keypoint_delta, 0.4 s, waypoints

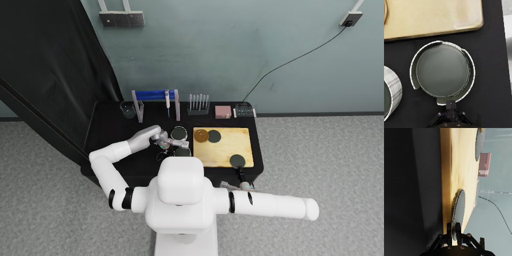R 338 1299 430, -4 43 90, -2 -91 42, 8. L -98 1285 523, 28 96 -2, -8 1 -100, 0. Camera 1329, 2 87 49, 100 -2 0

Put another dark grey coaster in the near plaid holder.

R485462501483456518483467506 L500500500
